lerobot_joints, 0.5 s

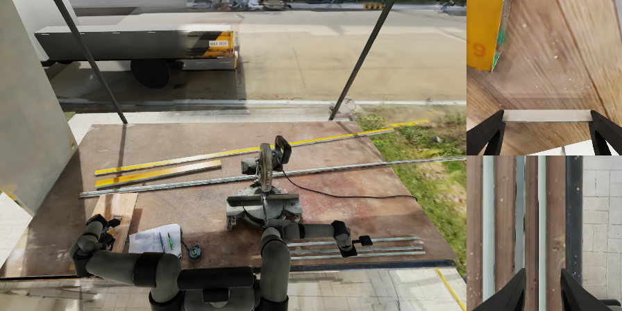R joints -35 -6 97 -96 -45 68 -10, 194 -619 111, -1 -48 -88, -100 2 0, 26. L joints -59 71 -79 -60 29 35 -54, 281 602 116, -16 7 -98, -45 -89 1, 65. Camera -119 -39 1187, 68 -3 -73, -6 -100 -1
{"right_j1.pos": -35.3, "right_j2.pos": -6.3, "right_j3.pos": 97.2, "right_j4.pos": -96.3, "right_j5.pos": -44.6, "right_j6.pos": 68.1, "right_j7.pos": -10.3, "right_grip.pos": 28, "left_j1.pos": -58.6, "left_j2.pos": 71.2, "left_j3.pos": -79.2, "left_j4.pos": -59.5, "left_j5.pos": 29.4, "left_j6.pos": 35.5, "left_j7.pos": -53.9, "left_grip.pos": 72}

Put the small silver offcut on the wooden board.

{"right_j1.pos": -35.3, "right_j2.pos": -6.3, "right_j3.pos": 97.2, "right_j4.pos": -96.3, "right_j5.pos": -44.6, "right_j6.pos": 68.1, "right_j7.pos": -10.3, "right_grip.pos": 29, "left_j1.pos": -56.9, "left_j2.pos": 70.5, "left_j3.pos": -78.2, "left_j4.pos": -58.5, "left_j5.pos": 30.1, "left_j6.pos": 34.5, "left_j7.pos": -52.5, "left_grip.pos": 65}
